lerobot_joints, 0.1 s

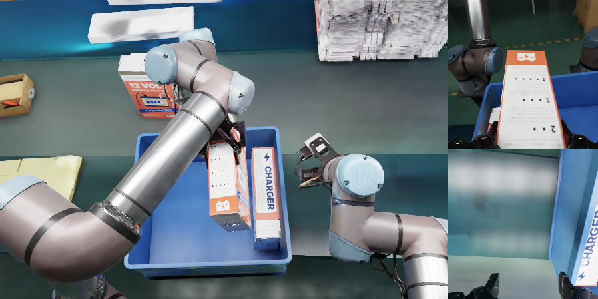R joints 84 -121 130 -124 -86 -8, 385 -193 280, 43 3 -90, -6 100 1, 73. L joints 58 -75 75 -54 -121 -20, 379 64 349, -69 -17 -71, -6 98 -18, 69. Camera -7 -14 1160, 46 8 -88, 3 -100 -8
{"right_j1.pos": 83.9, "right_j2.pos": -120.7, "right_j3.pos": 130.4, "right_j4.pos": -124.0, "right_j5.pos": -85.7, "right_j6.pos": -7.9, "right_grip.pos": 84, "left_j1.pos": 57.8, "left_j2.pos": -75.5, "left_j3.pos": 74.7, "left_j4.pos": -53.9, "left_j5.pos": -120.8, "left_j6.pos": -20.2, "left_grip.pos": 79}

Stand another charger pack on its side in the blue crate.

{"right_j1.pos": 83.9, "right_j2.pos": -120.7, "right_j3.pos": 130.4, "right_j4.pos": -124.0, "right_j5.pos": -85.8, "right_j6.pos": -7.9, "right_grip.pos": 84, "left_j1.pos": 57.8, "left_j2.pos": -74.4, "left_j3.pos": 86.8, "left_j4.pos": -66.5, "left_j5.pos": -121.1, "left_j6.pos": -19.9, "left_grip.pos": 34}
